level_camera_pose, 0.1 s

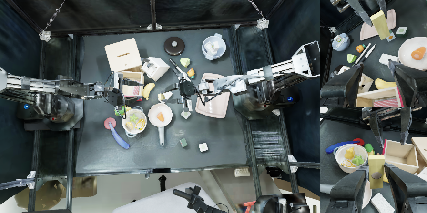R 9 783 225, -94 35 -7, -13 -16 98, 23. L -86 802 257, 93 36 12, -9 52 -85, 41. Camera 981, -1 97 23, 100 1 0
R502696306406535493487484598023 L479701314593536512491552415041

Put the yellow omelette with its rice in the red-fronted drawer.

R502689305401512494493496600000 L483698308599515508504524403044
